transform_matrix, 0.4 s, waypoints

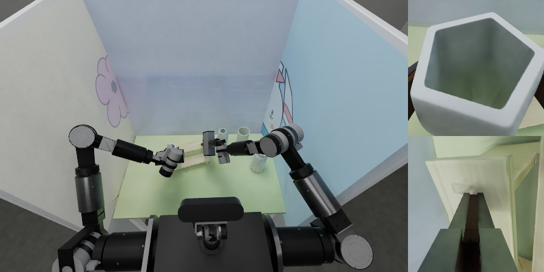R 623 30 129, 53 33 -78, -82 -1 -57, 0. L 519 202 234, 81 7 -58, 8 -100 -1, 62. Camera -114 5 1130, 63 1 -78, -2 -100 -3
right matrix: 0.190 -0.824 0.534 0.623 -0.945 -0.007 0.326 0.030 -0.265 -0.567 -0.780 0.129; gripper: 0.000
left matrix: 0.582 0.080 0.809 0.519 0.042 -0.997 0.068 0.202 0.812 -0.006 -0.584 0.234; gripper: 0.062

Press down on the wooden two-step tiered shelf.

right matrix: 0.189 -0.824 0.534 0.623 -0.946 -0.007 0.325 0.030 -0.264 -0.566 -0.781 0.129
left gripper: 0.074
